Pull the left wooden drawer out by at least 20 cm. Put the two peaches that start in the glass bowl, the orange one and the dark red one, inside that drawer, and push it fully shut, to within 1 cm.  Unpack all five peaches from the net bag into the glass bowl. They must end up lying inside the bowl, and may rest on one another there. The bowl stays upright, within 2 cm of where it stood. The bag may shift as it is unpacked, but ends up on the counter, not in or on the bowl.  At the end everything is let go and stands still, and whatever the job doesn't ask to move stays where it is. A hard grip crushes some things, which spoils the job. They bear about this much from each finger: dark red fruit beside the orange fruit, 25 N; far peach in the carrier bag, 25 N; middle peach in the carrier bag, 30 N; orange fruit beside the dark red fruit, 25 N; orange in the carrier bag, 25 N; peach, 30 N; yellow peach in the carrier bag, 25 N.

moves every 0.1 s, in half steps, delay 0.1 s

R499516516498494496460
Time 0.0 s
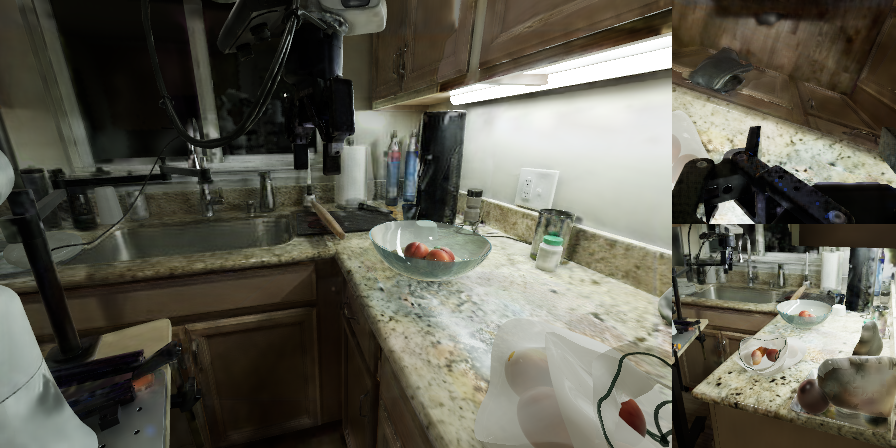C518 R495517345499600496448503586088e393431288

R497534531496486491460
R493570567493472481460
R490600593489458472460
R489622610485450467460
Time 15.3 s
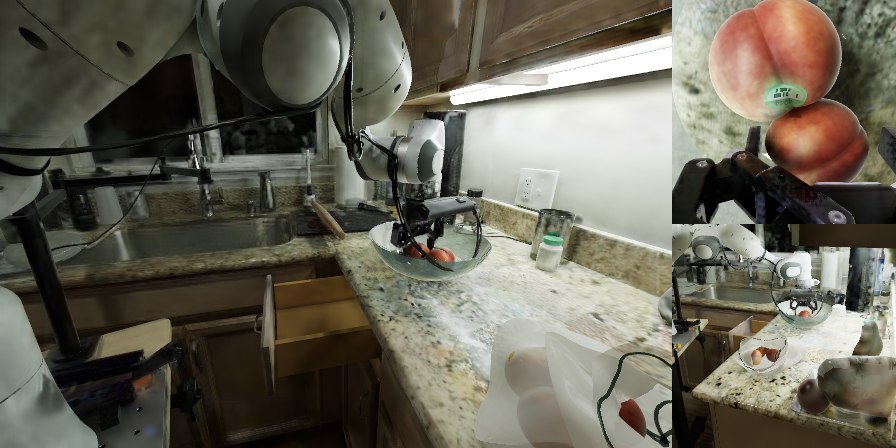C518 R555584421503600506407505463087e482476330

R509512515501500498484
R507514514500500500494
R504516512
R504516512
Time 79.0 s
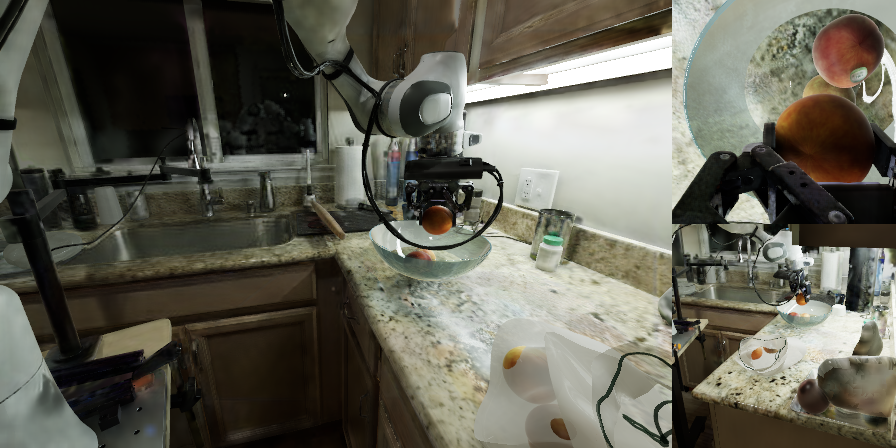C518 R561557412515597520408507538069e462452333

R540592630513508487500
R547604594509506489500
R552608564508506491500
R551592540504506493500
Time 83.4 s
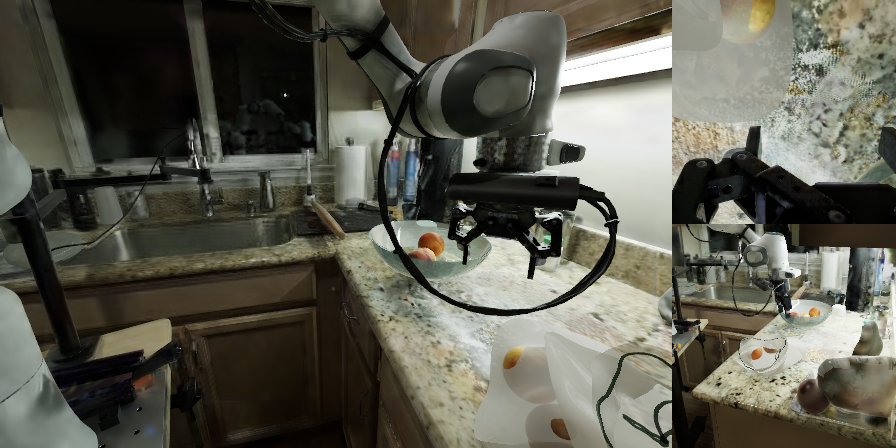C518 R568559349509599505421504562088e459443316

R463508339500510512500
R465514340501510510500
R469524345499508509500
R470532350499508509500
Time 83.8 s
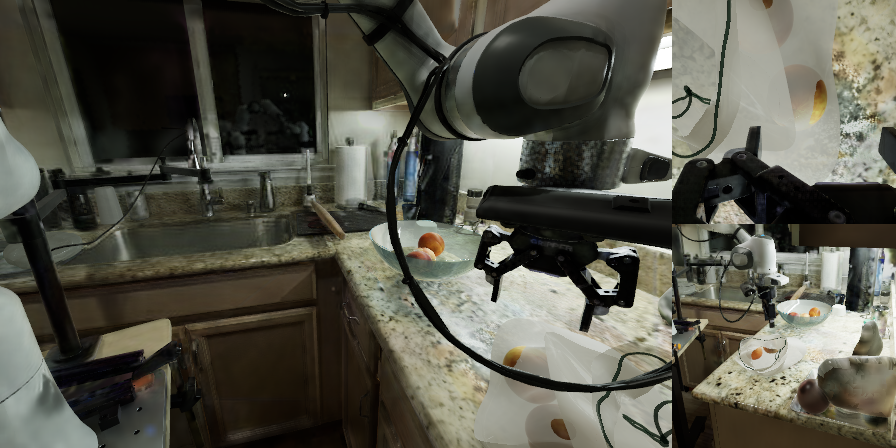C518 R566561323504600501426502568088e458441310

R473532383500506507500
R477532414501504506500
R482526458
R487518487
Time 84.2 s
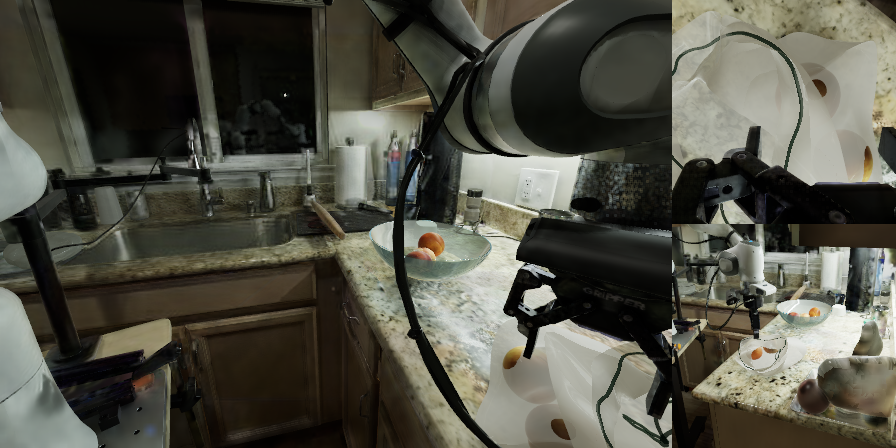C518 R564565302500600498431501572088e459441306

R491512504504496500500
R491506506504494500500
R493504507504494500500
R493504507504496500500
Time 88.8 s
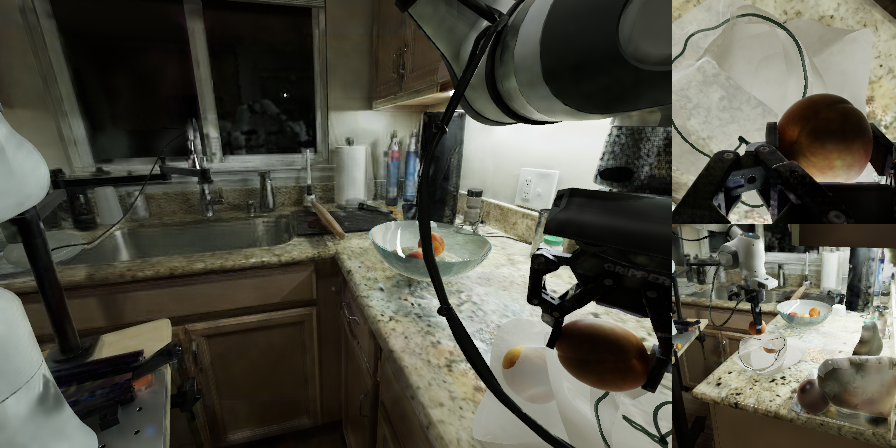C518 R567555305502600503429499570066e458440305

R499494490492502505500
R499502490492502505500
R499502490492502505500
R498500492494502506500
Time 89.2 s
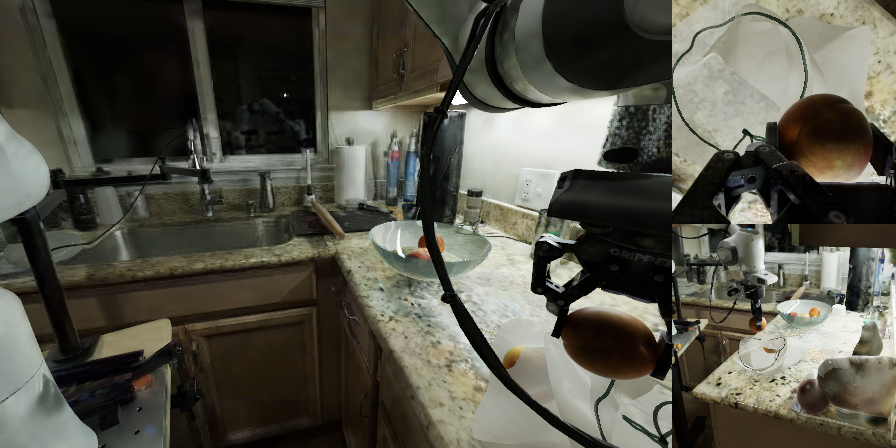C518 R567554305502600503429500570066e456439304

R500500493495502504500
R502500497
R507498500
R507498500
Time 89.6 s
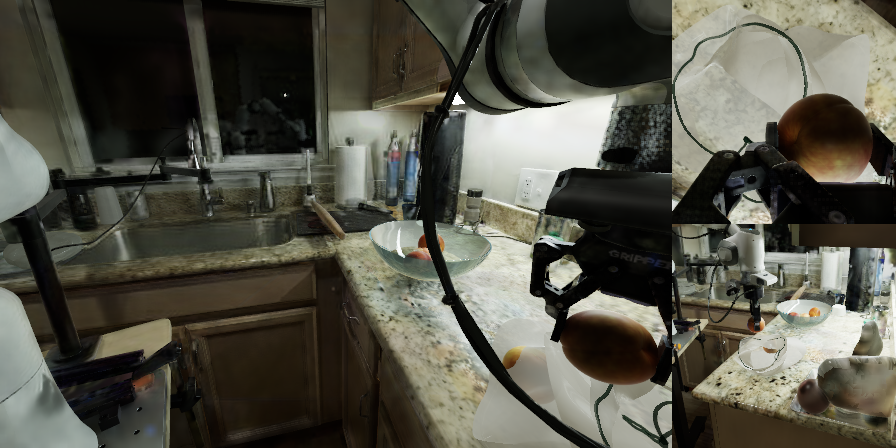C518 R566555304500600501429500571066e456439305

R507500500
R506502499
R503504499
hold
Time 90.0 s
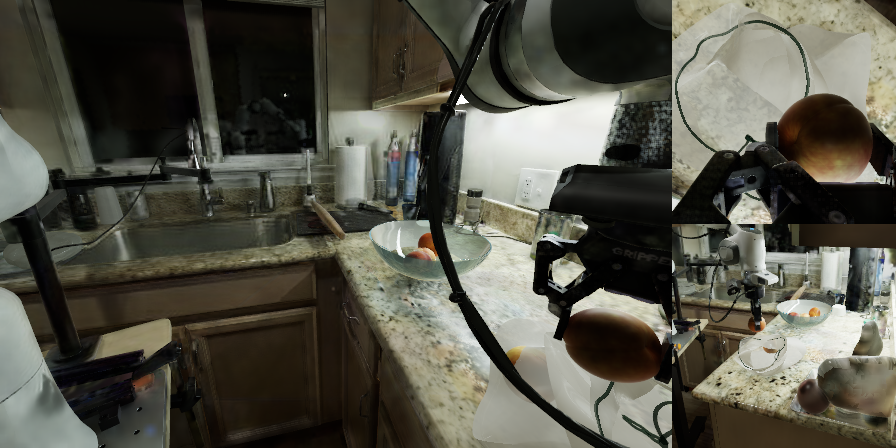C518 R567554304500600500429500571066e457440305

hold
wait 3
R501496524501490498500
R501494546499482497500
R503494595499462494500
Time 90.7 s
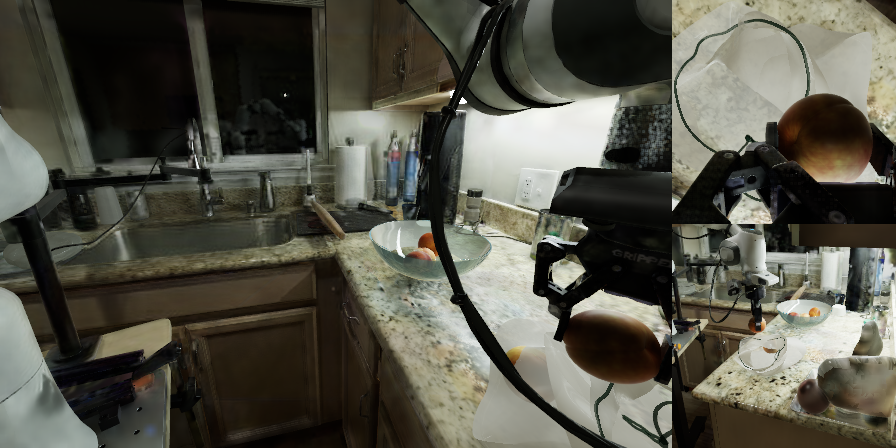C518 R567555305500600500429500570066e457440305

R506492635500446493500
R507492664500434488500
R512492671500430486500
R513496670500428486500
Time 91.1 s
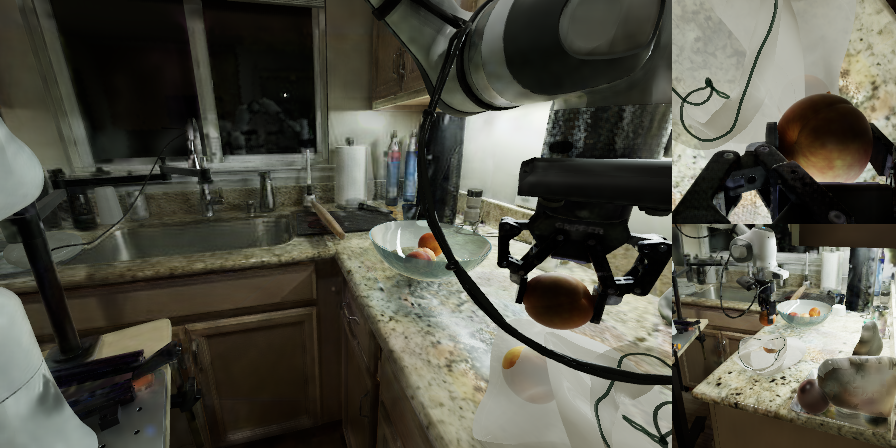C518 R567554325502600500414502551066e457440309

R516498664500428486500
R520502662500428486500
R523506662500428486500
R525510665502428485500
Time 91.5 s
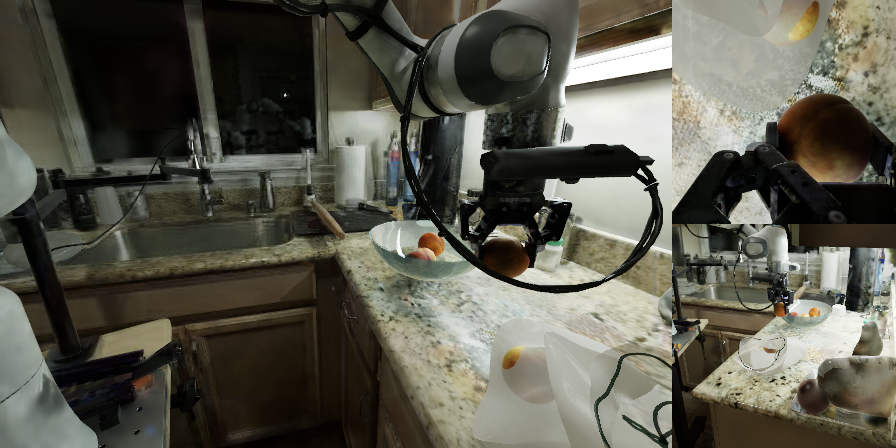C518 R567552354508600501401508514066e458442316

R525514668502428485500
R527522669501428487500
R529528670501428487500
R529542670502428485500
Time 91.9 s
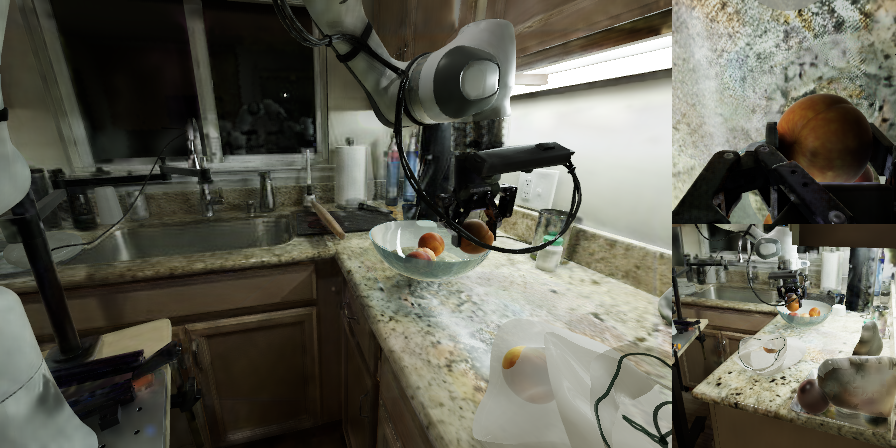C518 R567554376512599504402512483066e461446321

R530554671502428485500
R535572646505438484500
R541586626505446484500
R544598583506464487500
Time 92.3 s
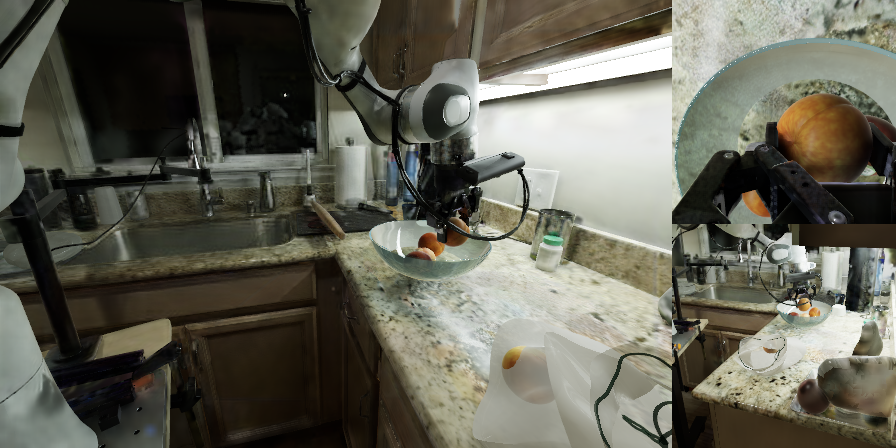C518 R569561399515598508414517452066e467455329

R545602552505478492500
R539586532506488494500
R533566523506492494500
R526534519506494494500
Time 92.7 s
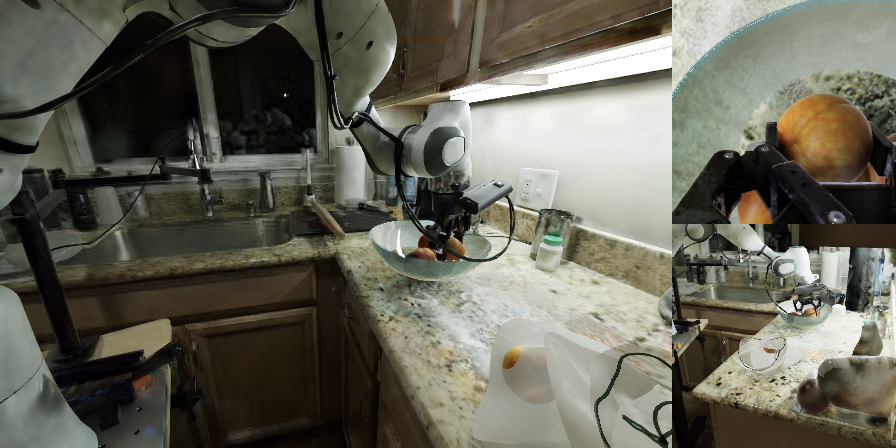C518 R572576406517598510419519444066e474465333

R521512516505494496500
R516498512503494495500
R511492509502496497500
R506494506
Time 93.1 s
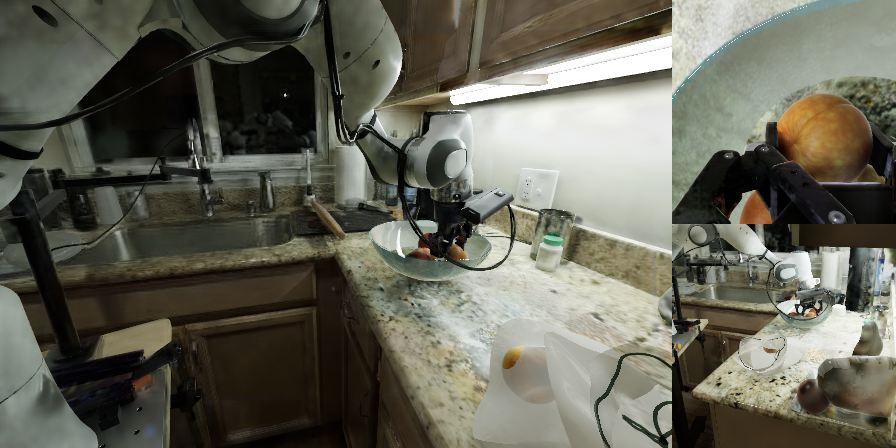C518 R574580407517598511420520444066e476469334

R501498506
R500500504502496501510
R498500503501496503510
R498500503501496503508
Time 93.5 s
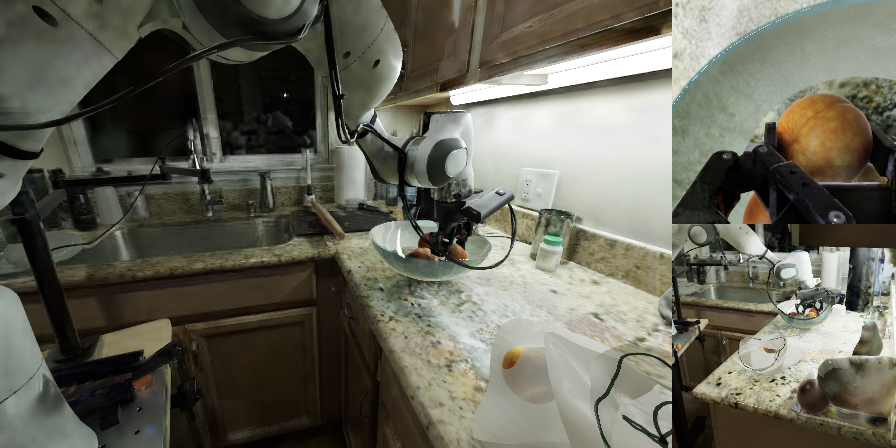C518 R574579407517598511420521444072e476469334

R498502503
R498504503
R497504505
R497504505
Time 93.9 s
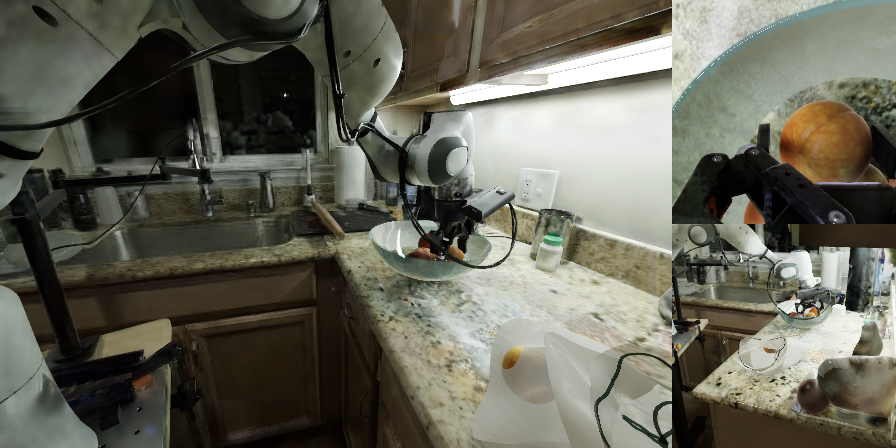C518 R574579407517598510420520443076e476469334

R497504505
R498502503
hold
hold
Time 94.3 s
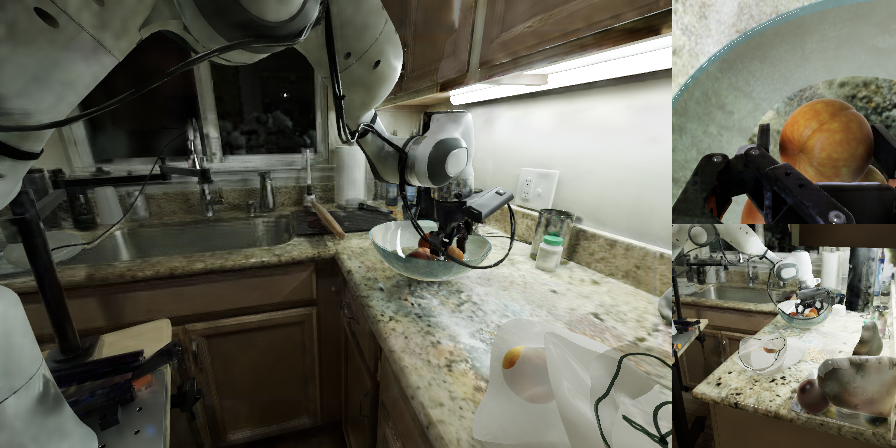C518 R574579407517598511421520442076e476469334

hold
hold
hold
hold
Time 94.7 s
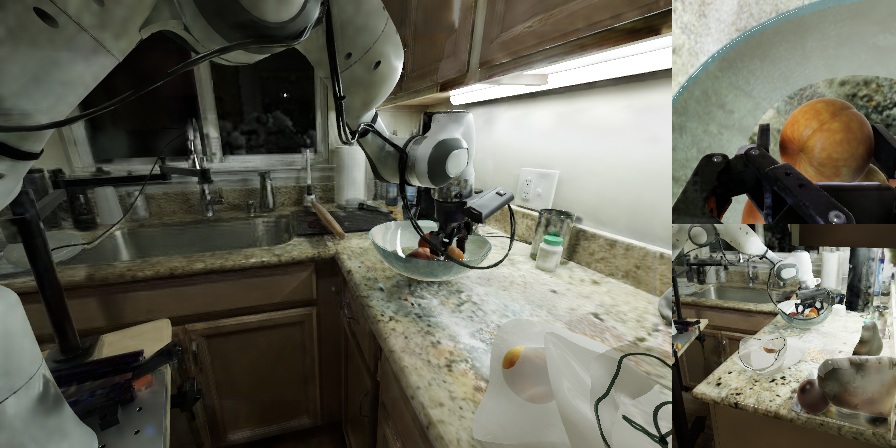C518 R574579408516598511421520442076e476469334

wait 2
R497478498
R493458496
R486416474497500501512
R479378451496500502512
R476370404494502506510
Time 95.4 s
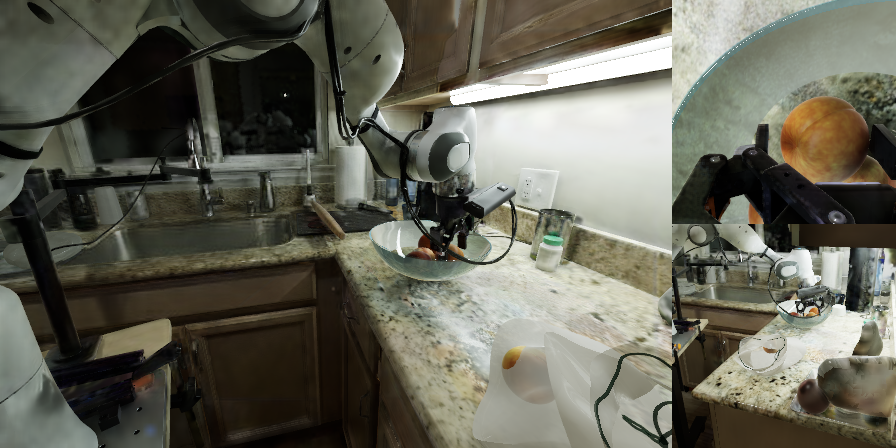C518 R575575408516598512421520442082e475467333

R470382365493502507500
R466414331492502509500
R461444316491502511500
R459470312491502511500
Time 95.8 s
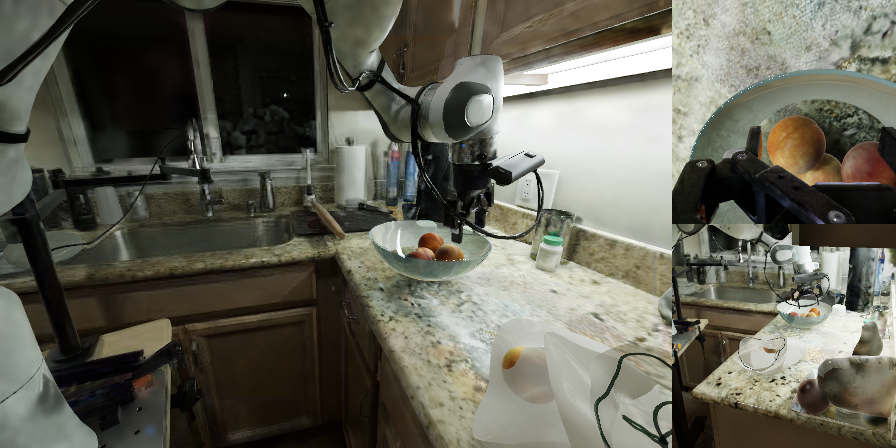C518 R576558392513599510420517443088e471456325

R455484314491502511500
R454494319491504511500
R456498320491504511500
R458508321492504509500
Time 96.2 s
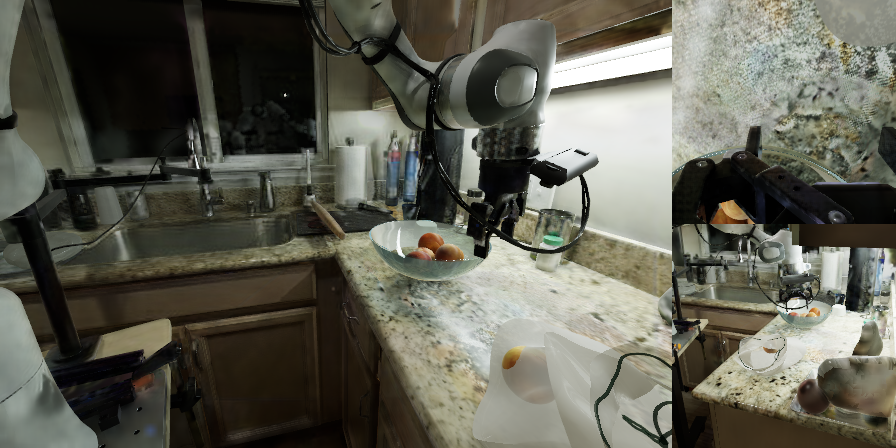C518 R575556365508599506419510443088e467449315

R460518320492504509500
R461534328492504509500
R462548336492504509500
R468550372493502507500
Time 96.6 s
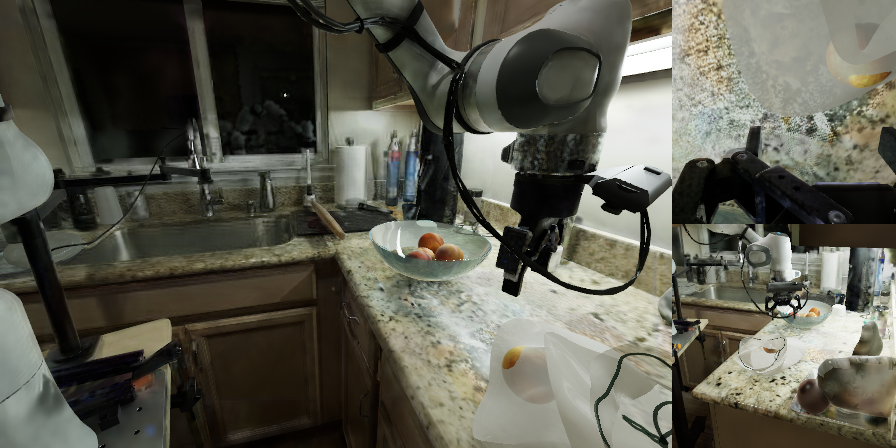C518 R573560340503600503417504444088e465446309

R472546406495502504500
R480530449
R488518478
R492508490
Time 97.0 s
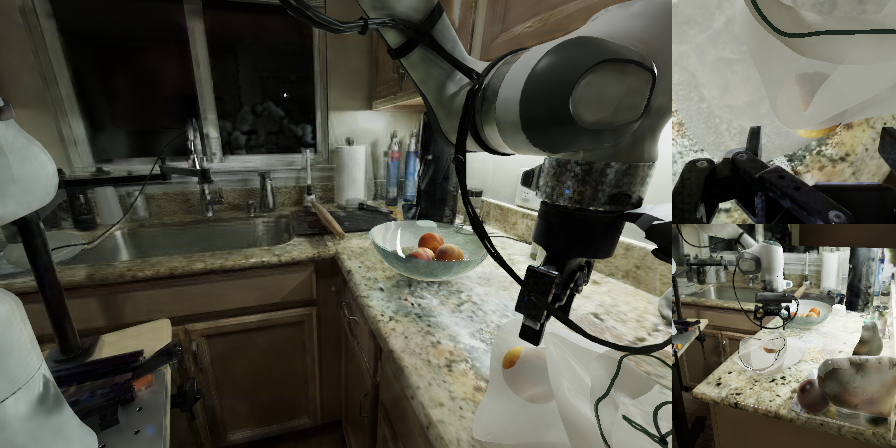C518 R569566326498600501417499444088e466446305

R494504494
R494504494
R494504494
R494502494
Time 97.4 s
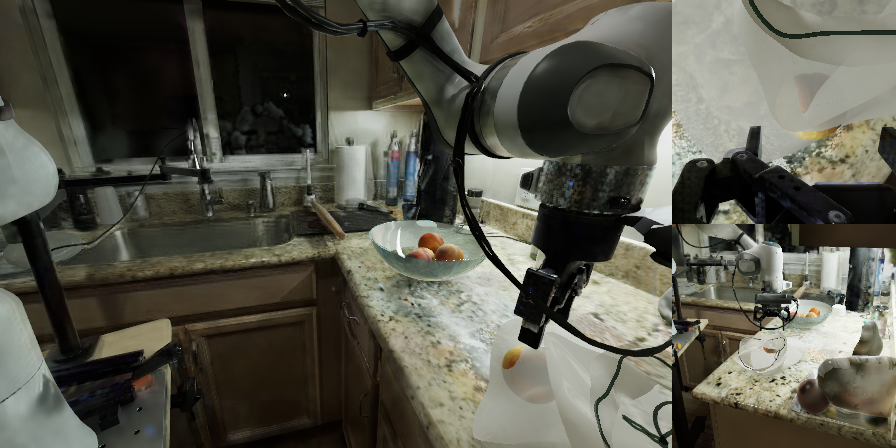C518 R570567326499600501417500444088e466446305

R493498493
R494494494
R495492497
R496492500
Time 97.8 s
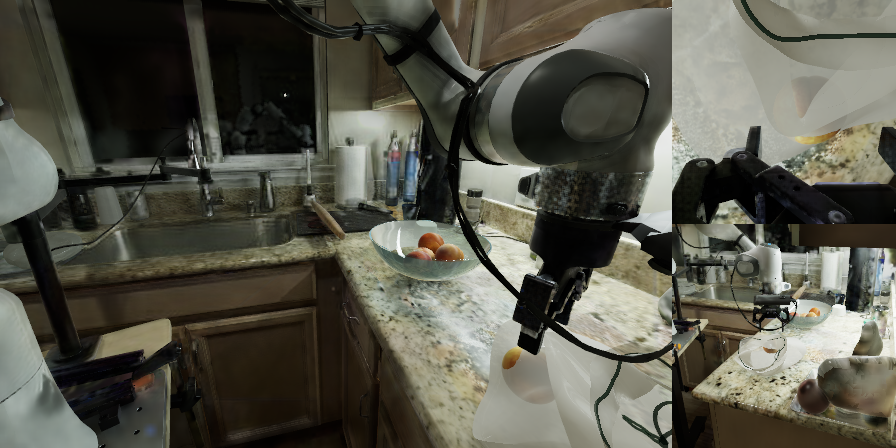C518 R569568325500600500417500444088e466446305

R497494501
hold
hold
hold
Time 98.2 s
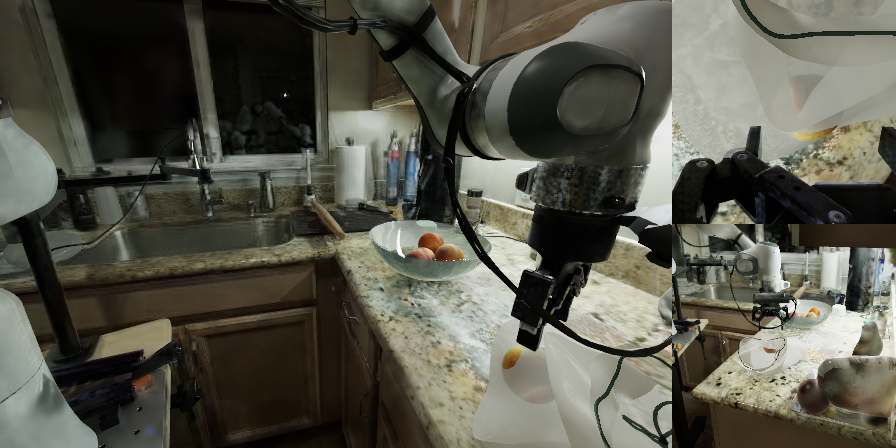C518 R569566325501600500417500444088e464445305

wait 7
R510526504499500497500
R518552505501500491500
R518584505502500494500
R512610503
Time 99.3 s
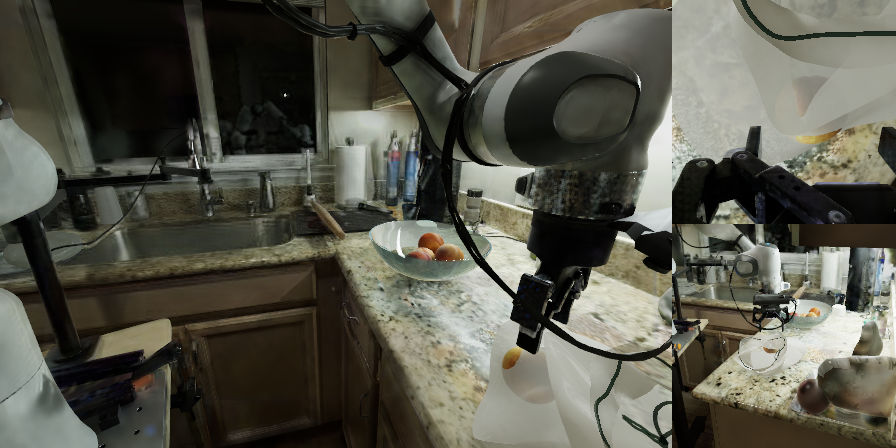C518 R570570325503600501417503445088e466447306

R510610499
R510602499
R513568499
R513536499
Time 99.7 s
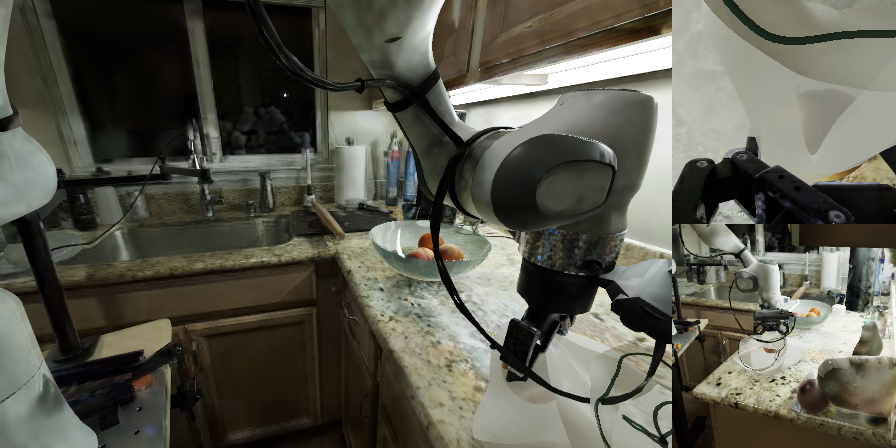C518 R569584326502600502416503445088e471451306

R513512499
R511500498496498500500
R507500497497498501483
R505500496496498502483
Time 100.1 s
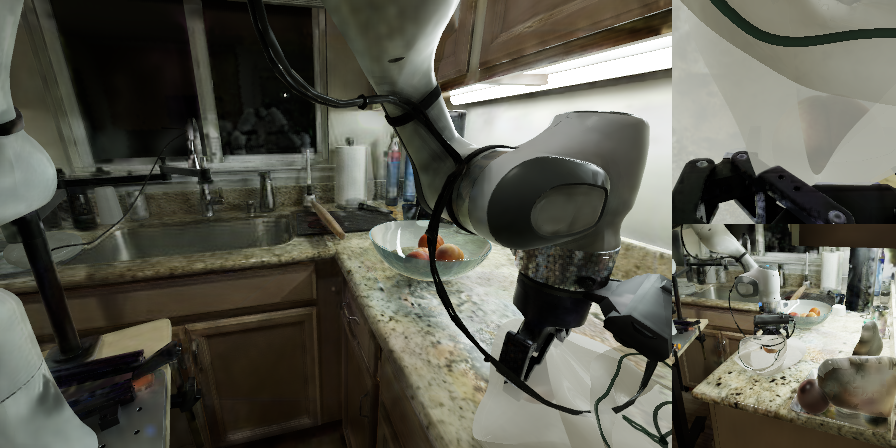C518 R569587326502600502416503445085e473453306

R503502495496498502486
R503502495
R498484489496498510500
R495466482495498516500
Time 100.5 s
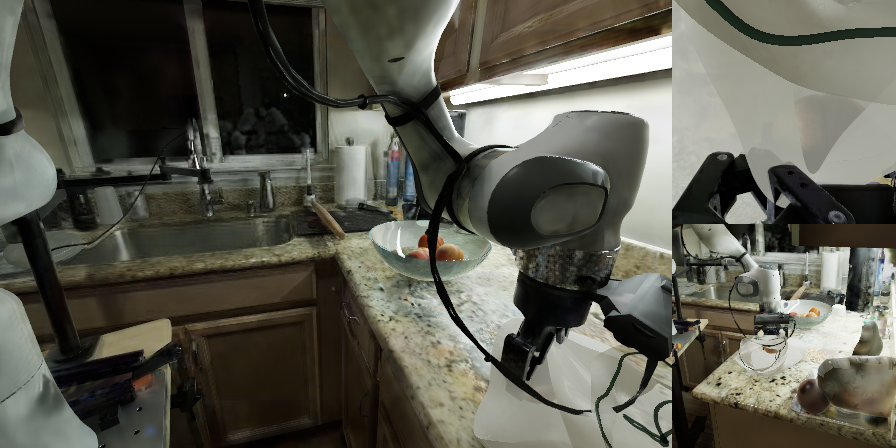C518 R569587326502600502416503445071e473453306

R499418480495498516500
R506374483496498510500
R509340487
R502322489
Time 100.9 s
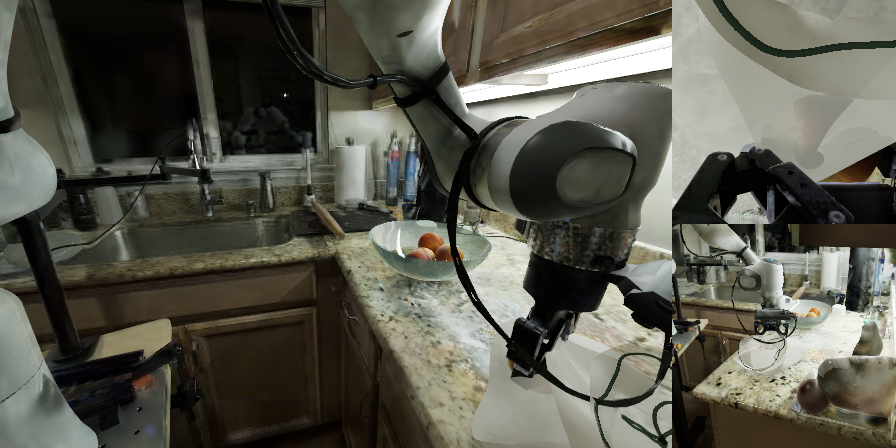C518 R569579324496600500416497446071e471451306

R502348494501496498500
R507380497502496494500
R503430499503496495500
R498468499
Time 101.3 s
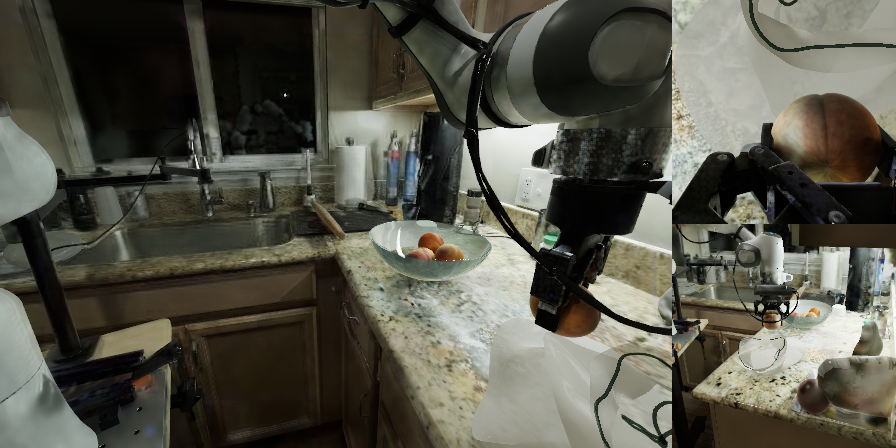C518 R572557323500600499416499446071e463444305

R494490498
R491498499502496504500
R491496499502496504500
R494496498
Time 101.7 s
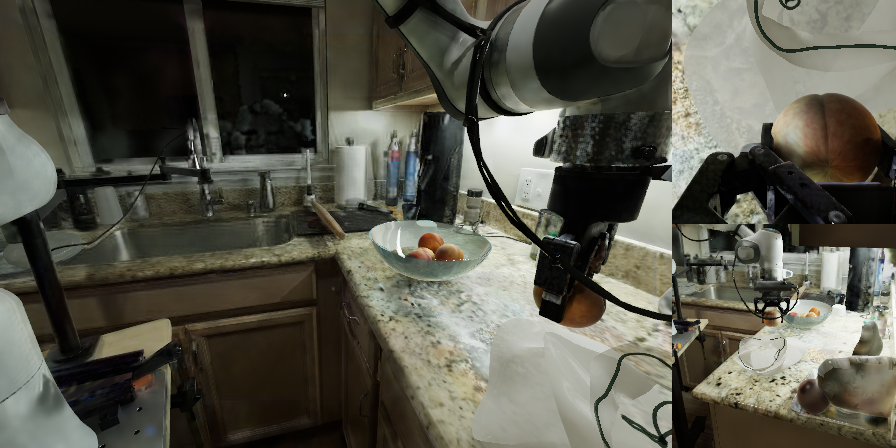C518 R572555324501600499416500446071e462443305

R494494498
R497494498
R498494499
R500494500
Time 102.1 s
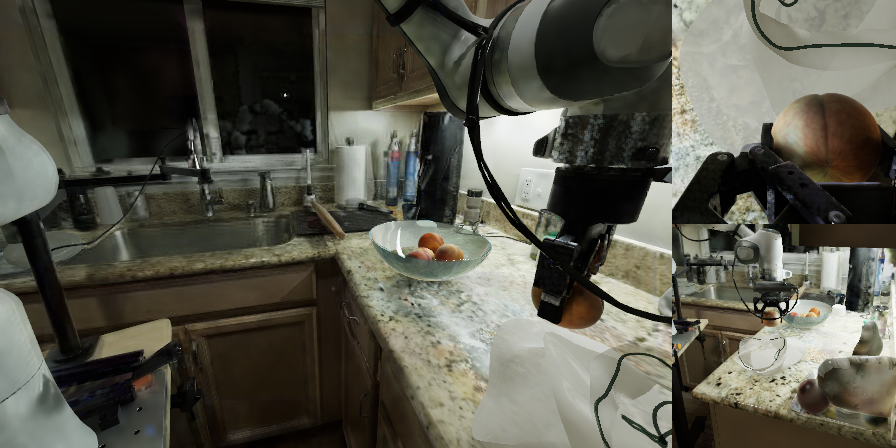C518 R571555323500600500417499445071e462443305

R501494503
R502494501
R502496501
hold
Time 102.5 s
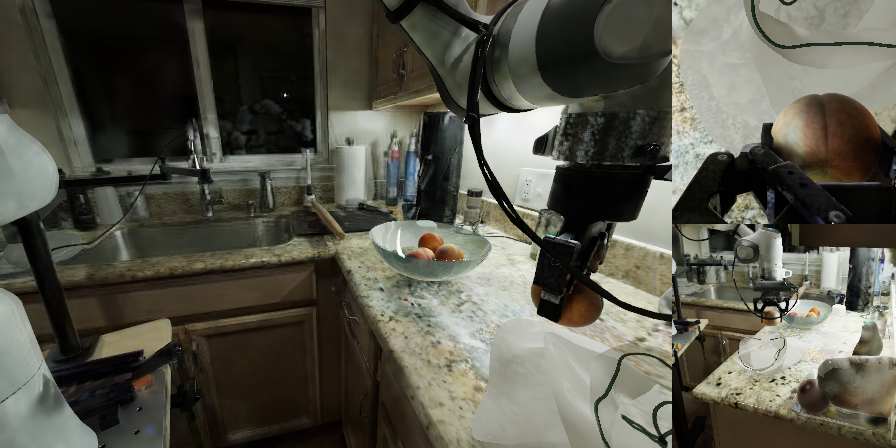C518 R571554323500600500417500444071e462443305

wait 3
R496500521
R489498543499496502500
R475496591498492503500
R463494628496488502500
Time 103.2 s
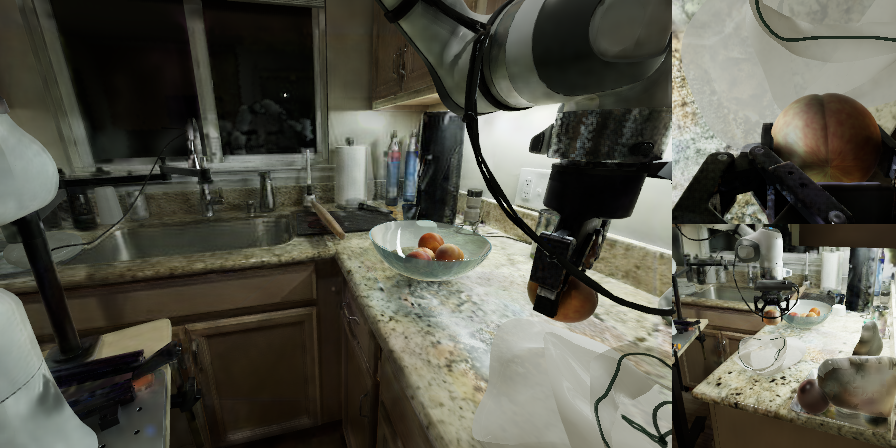C518 R570554326499600500418499443071e461443305

R456494657493486503500
R452494664492486502500
R453496660492486502500
R458498651490486501500
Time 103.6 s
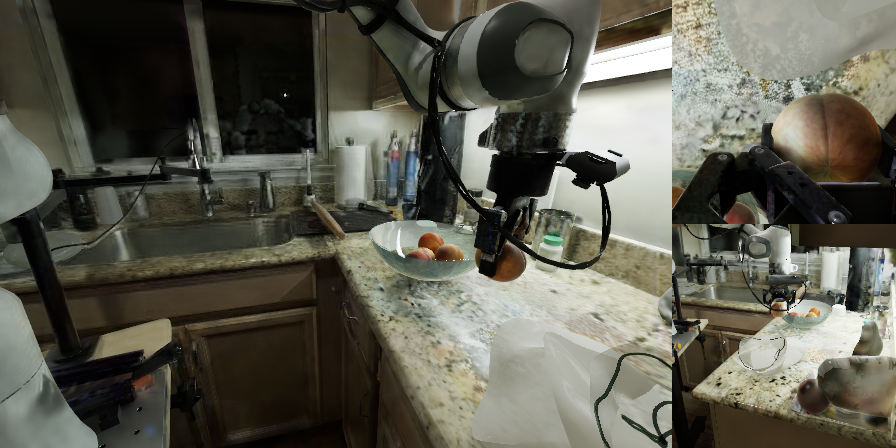C518 R563553350496600500423497436071e461443311

R463502647489488502500
R469508649489488502500
R473518654490488501500
R475526657490486501500
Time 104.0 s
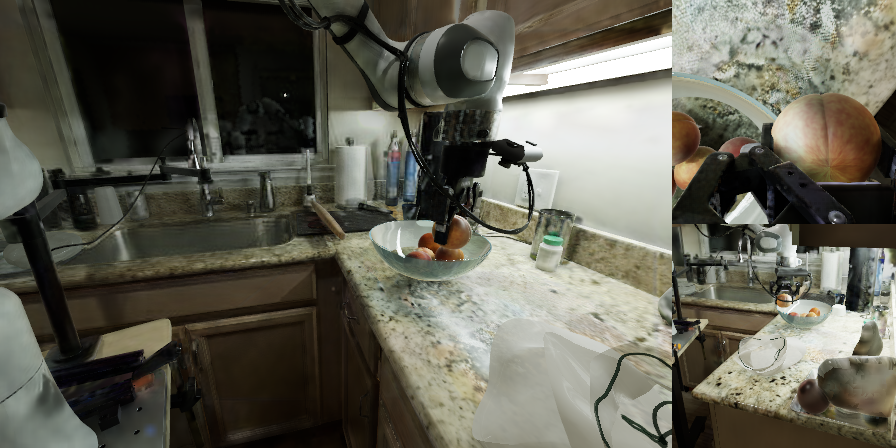C518 R554551374494600498429494430071e460444318

R477536659490486501500
R479542660490486501500
R481556659490488501500
R484566658490488501500
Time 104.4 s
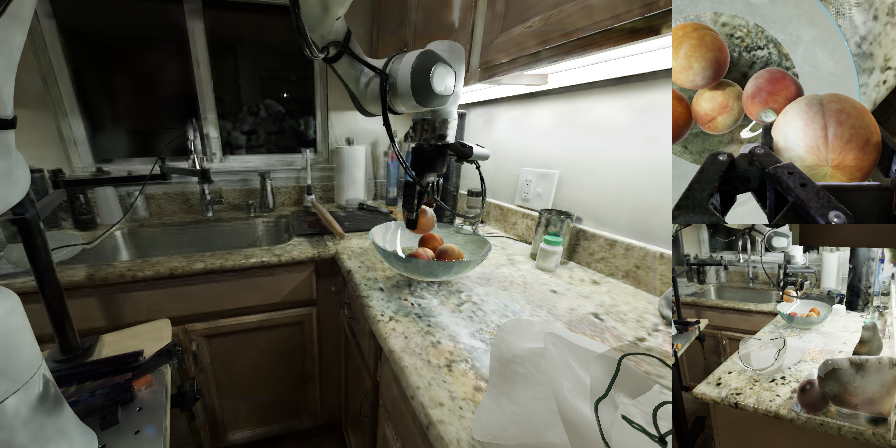C518 R545554401492600494437491423071e464452329

R495586634494490498500
R504602612496492495500
R513614565497496493500
R518620531497500493500
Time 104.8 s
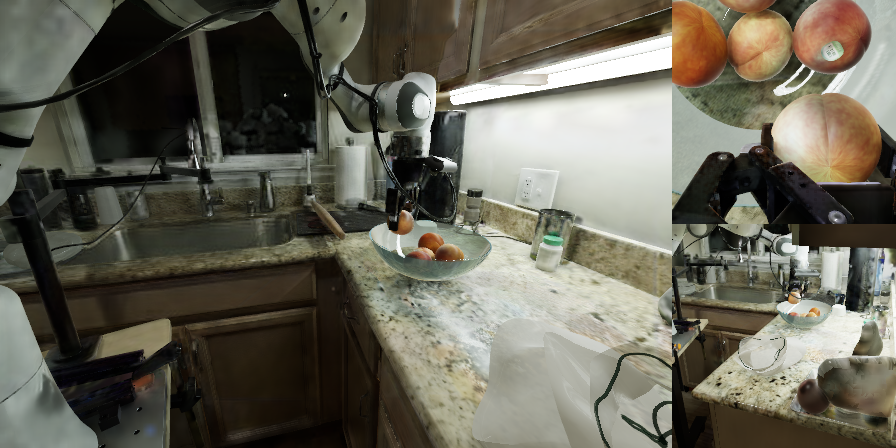C518 R540565418491599492443488419071e468462338

R520604513500502493500
R520584506500504493500
R520554506499504490500
R517532506499502490500
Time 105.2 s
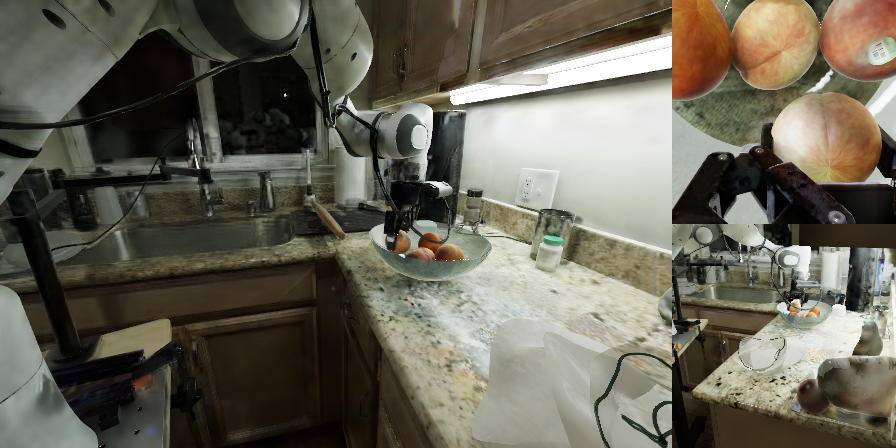C518 R541576418490599492443488419071e471468340

R516520505498502492500
R511516505497502493500
R511516505497502493500
R511518502497502493500
R509518501496502495510
R507518500494502494510
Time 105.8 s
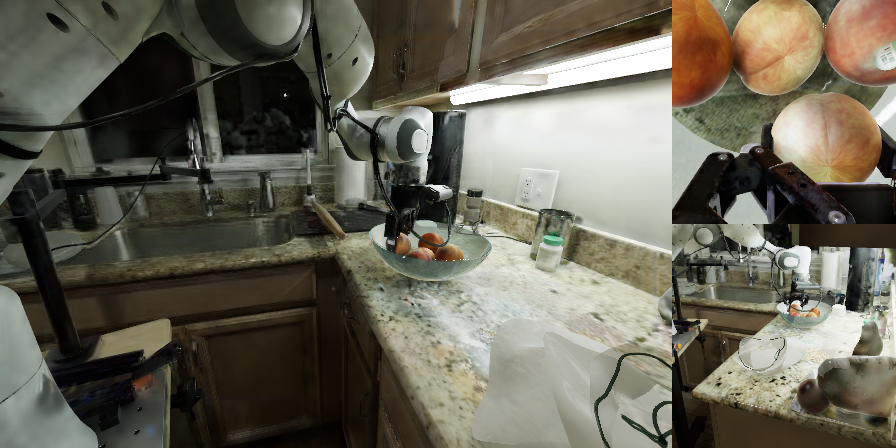C518 R541577418490599492443488419073e472468341

R507518500494502494508
R507518500493502496500
R506520499493502496500
R507520500496502495500
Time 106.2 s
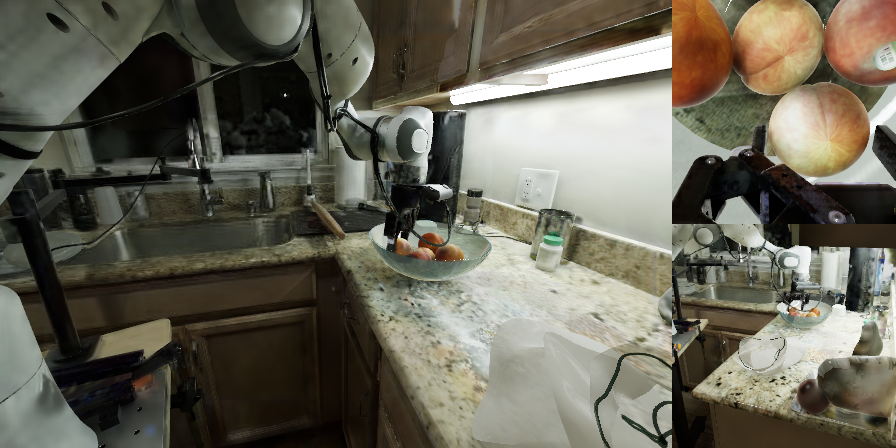C518 R541577418490599492442488419081e472468341

R505520503496502495500
R504516505
R504510505
R504504505
